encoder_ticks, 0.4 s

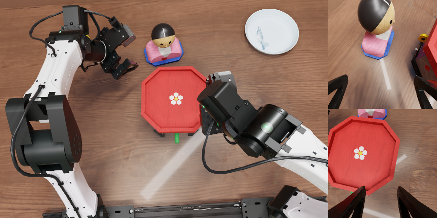R joints 44 72 63 -54 12 34, 248 -67 194, 51 14 -85, 14 -99 -8, 44. L joints 0 116 90 -42 37 55, 461 151 124, 30 -62 -72, -89 -46 3, 92. Camera 30 52 850, 33 0 -94, -6 -100 -2
2548,2871,2765,1429,2190,2436,44,2049,3367,3070,1569,2473,2677,92

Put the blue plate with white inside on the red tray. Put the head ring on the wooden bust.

2431,2913,2808,1416,2138,2215,46,2120,3371,3088,1607,2469,2636,93
